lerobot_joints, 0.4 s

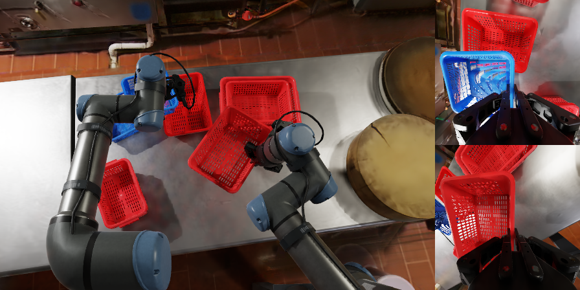R joints -58 -83 -111 -65 95 66, 461 -145 256, 12 18 -98, -55 -81 -21, 11. L joints -91 -113 -81 -72 94 69, 662 184 204, 6 8 -99, -94 -33 -9, 10. Camera 161 25 1255, 34 -5 -94, -2 -100 4
{"right_j1.pos": -58.0, "right_j2.pos": -82.7, "right_j3.pos": -111.0, "right_j4.pos": -65.1, "right_j5.pos": 94.8, "right_j6.pos": 65.7, "right_grip.pos": 12, "left_j1.pos": -90.7, "left_j2.pos": -113.1, "left_j3.pos": -81.0, "left_j4.pos": -72.1, "left_j5.pos": 94.5, "left_j6.pos": 69.2, "left_grip.pos": 12}

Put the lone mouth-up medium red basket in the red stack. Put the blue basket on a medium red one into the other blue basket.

{"right_j1.pos": -64.3, "right_j2.pos": -95.4, "right_j3.pos": -99.6, "right_j4.pos": -62.6, "right_j5.pos": 89.6, "right_j6.pos": 90.3, "right_grip.pos": 1, "left_j1.pos": -81.8, "left_j2.pos": -111.7, "left_j3.pos": -82.1, "left_j4.pos": -75.3, "left_j5.pos": 95.9, "left_j6.pos": 69.2, "left_grip.pos": 0}
